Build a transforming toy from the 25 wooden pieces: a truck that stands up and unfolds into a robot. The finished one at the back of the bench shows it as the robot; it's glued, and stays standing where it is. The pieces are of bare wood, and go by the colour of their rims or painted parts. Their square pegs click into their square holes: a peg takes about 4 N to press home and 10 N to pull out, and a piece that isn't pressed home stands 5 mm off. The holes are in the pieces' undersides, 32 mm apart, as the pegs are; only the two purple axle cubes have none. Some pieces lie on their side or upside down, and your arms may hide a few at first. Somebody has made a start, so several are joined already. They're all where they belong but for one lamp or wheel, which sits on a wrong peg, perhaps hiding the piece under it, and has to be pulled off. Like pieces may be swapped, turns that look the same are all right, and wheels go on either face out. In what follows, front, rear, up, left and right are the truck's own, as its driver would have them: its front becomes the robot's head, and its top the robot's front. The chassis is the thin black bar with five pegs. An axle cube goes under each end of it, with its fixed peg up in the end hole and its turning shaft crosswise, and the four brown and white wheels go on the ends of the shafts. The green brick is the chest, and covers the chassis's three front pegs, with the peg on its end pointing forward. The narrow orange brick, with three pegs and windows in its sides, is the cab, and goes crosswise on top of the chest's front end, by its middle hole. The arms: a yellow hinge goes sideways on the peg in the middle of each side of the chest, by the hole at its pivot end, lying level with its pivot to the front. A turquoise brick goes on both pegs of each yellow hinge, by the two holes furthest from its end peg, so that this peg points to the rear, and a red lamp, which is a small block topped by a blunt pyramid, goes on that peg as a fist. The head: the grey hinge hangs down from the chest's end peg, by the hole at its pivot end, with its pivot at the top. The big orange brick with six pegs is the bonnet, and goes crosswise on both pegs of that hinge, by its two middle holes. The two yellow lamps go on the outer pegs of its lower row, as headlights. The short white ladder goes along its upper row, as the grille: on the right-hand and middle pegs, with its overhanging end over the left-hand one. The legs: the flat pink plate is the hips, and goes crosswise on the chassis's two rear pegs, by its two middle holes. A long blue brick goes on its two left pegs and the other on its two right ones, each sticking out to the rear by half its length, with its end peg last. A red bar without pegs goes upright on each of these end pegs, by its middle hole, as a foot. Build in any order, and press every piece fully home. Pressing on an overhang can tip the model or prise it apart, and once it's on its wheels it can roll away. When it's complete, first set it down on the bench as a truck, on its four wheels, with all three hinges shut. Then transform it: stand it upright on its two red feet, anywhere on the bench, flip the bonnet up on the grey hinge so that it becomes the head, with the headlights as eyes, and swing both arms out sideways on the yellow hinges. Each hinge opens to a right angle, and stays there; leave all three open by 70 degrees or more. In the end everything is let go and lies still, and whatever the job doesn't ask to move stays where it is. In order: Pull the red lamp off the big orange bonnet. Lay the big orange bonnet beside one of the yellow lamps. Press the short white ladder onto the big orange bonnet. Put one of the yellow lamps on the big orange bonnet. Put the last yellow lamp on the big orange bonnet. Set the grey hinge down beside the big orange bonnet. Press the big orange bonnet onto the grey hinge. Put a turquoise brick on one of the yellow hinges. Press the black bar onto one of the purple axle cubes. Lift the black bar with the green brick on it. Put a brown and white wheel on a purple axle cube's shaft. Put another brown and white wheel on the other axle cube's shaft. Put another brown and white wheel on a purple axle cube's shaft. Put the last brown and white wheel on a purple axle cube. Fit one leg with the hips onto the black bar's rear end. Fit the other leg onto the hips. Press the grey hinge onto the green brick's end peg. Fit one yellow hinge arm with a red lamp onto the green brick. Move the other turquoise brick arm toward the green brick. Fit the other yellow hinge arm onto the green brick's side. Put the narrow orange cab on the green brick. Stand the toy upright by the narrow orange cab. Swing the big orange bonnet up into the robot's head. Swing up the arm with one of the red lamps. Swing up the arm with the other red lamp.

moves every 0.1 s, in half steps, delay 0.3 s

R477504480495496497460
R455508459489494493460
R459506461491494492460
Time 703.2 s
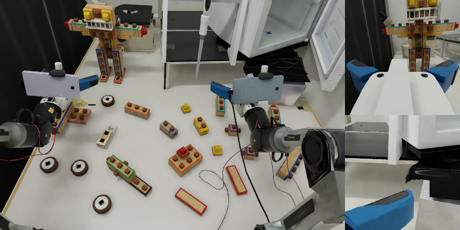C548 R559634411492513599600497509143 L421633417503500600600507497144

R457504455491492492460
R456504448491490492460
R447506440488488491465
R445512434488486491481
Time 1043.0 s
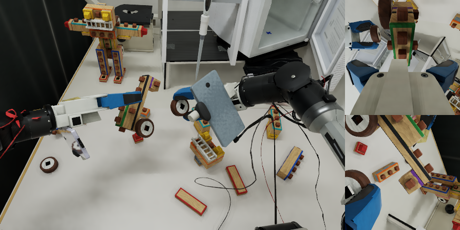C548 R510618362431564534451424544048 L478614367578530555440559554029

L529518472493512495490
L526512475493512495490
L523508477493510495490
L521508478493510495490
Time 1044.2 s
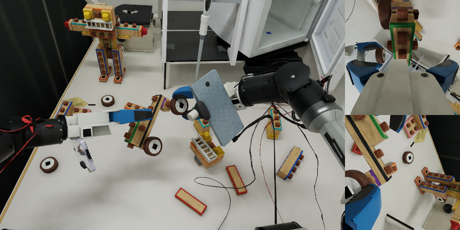C548 R510618363430563534452424543048 L486624360583535543445564554029

L510496490499504496490
L507498492
L505500496
hold
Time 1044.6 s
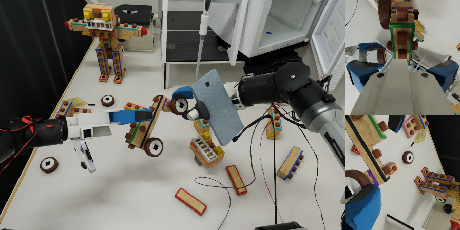C548 R510618363430563534452424543048 L487624359584534542447565555029

hold
hold
hold
R495504504
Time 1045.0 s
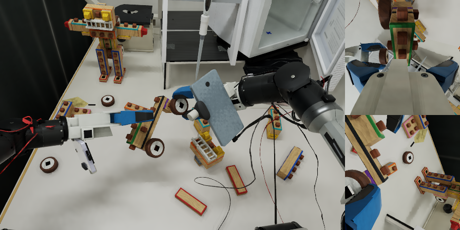C548 R510618363430563535452424543048 L487624359585533541448565555029

R492506509502500499490
R491508512
R495506509
R495508509
R492510509
R493508508
R497504505
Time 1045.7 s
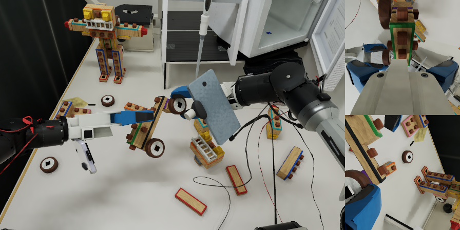C548 R508619364431563535452424543048 L488624359585533541448565555029

hold
hold
hold
R499498498502498499490
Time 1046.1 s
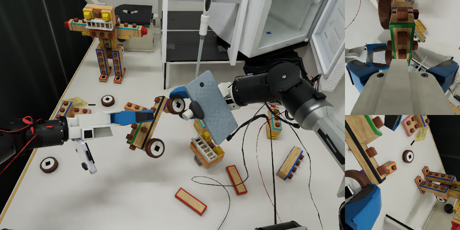C548 R508620365431563535452424543048 L488624359585533541448565555029

R498500497
hold
hold
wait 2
R500504503
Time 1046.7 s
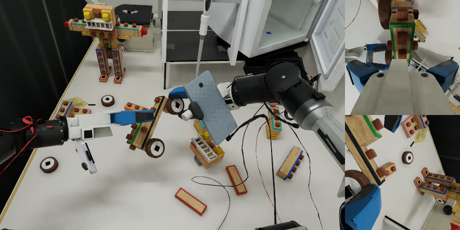C548 R507620365431563535451424543048 L488624359585533541448565555029

R496508508
R493512511
R493512508
R497506505
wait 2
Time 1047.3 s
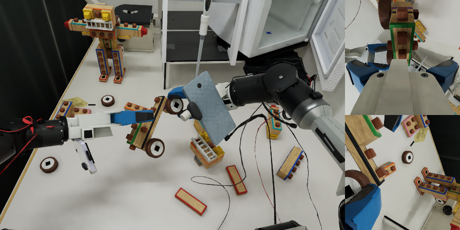C548 R506621366431563535451424542048 L488624359585533541448565555029

hold
R497508505499500498490 L513488484502508496490
R496516508 L526476469502514493490
R497520510 L535464457505518491490
R497522510498500497490 L544454445506524488490
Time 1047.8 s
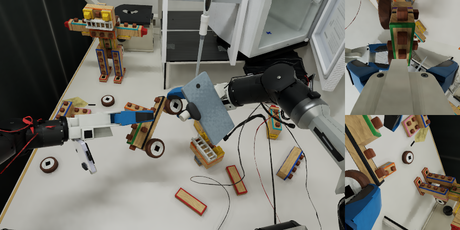C548 R506622366431564535451424542048 L488624359585534541448565555029

R499520508 L544454443507524487490
R501518507 L543452441509526488490
R501516507 L543452441509526488490
R501516507 L541450442509526488490
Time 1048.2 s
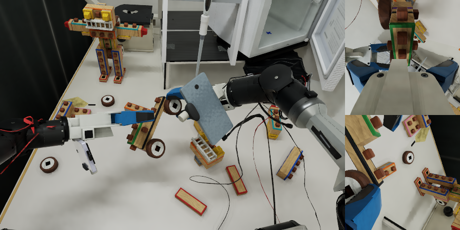C548 R506623367431564535450424542048 L488624359585533540448566554029

R501510504 L533462454507520492490
R500506503 L526470465505516493490
R500502503500500500490 L521474471506514495490
R500500500 L517478476505510496490
R500500500 L515480480505510496490
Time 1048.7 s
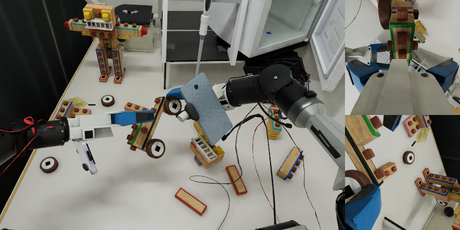C548 R506623367431564534450424542048 L488625359585534541448566554029

R502496499 L510484484503508498490
R503494498 L509486488504506499490
R503492498 L505490491504504499490
R503490495 L503492495503504500490
R504488492 L499496498503502500490
R504488492 L500496500
R502488493 L499496498
R502488493 L500496497
R501488492 L500496497
R501488492 L500496497
R502490493 L500496497
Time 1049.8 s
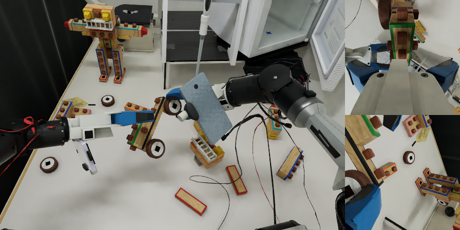C548 R505623367431564534451424542048 L488625359585534541448566554029

R501490494
R501492494
R500492497
R499494498
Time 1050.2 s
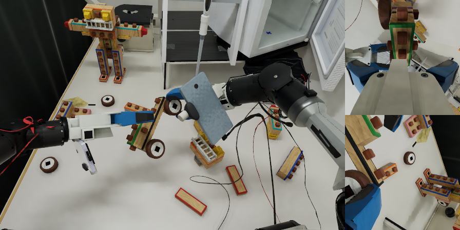C548 R506623367432565534450425542048 L488624358585533540449566555029

R500496500
R498496501
R498496501
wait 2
R497500502501500502528
R494504505501500502528
R505484503501502502523
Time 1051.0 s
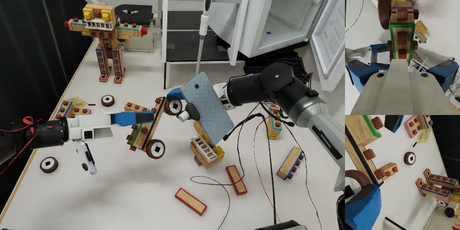C548 R506622366432565534449425542048 L488624358586533540449566556029

R518466501
R534454517501512502500
R547456534498520501500
R548470539496522501500
